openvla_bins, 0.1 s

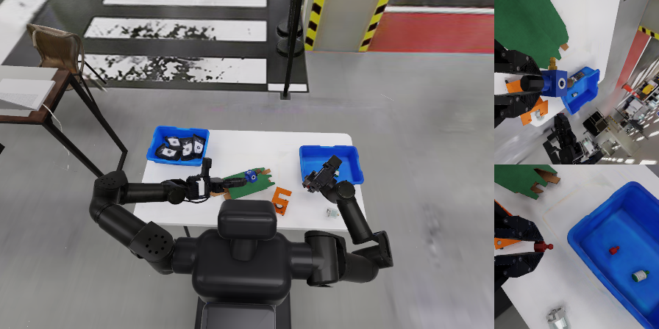R 293 110 1288, -4 28 96, 73 66 -16, 18. L -21 80 1257, 86 -9 51, 52 17 -84, 25. Camera 1323, -1 -50 -86

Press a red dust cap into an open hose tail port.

121 124 119 131 123 124 0 127 128 129 135 128 134 0
